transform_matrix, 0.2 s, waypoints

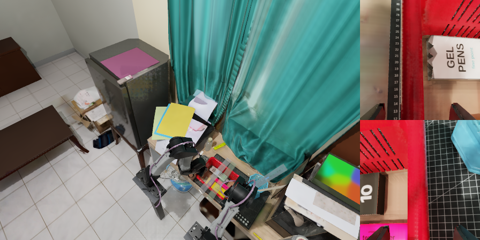R 353 -174 74, 69 18 -70, 1 -97 -24, 41. L 338 65 70, 67 -17 -72, 1 -97 23, 41. Camera -160 -187 1264, 45 44 -78, 69 -72 0
right matrix: 0.724 0.008 0.690 0.353 -0.159 -0.971 0.178 -0.174 0.672 -0.238 -0.702 0.074; gripper: 0.041
left matrix: 0.741 0.006 0.672 0.338 0.161 -0.972 -0.169 0.065 0.652 0.234 -0.721 0.070; gripper: 0.041

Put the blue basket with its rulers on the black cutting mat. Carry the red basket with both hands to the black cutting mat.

right matrix: 0.725 0.022 0.688 0.353 -0.150 -0.970 0.189 -0.173 0.672 -0.241 -0.700 0.075
left matrix: 0.721 0.035 0.692 0.344 0.187 -0.972 -0.146 0.069 0.668 0.234 -0.707 0.075
